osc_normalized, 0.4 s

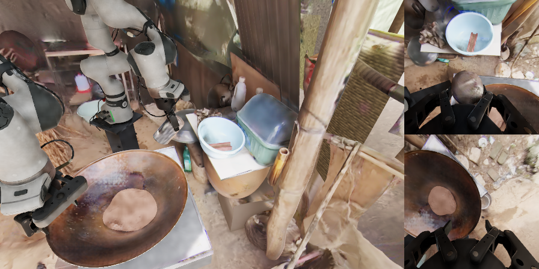R 502 -371 359, -9 0 -100, 6 -100 0, 89. L 524 142 356, 9 21 -97, 79 -61 -6, 75. Camera 993 -462 907, -37 68 -63, 88 48 0

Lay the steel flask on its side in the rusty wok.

[0.000, 0.000, 0.000, 0.000, 0.000, 0.000, -1.00, -0.030, -0.334, -0.086, -0.130, 0.098, -0.164, 0.22]
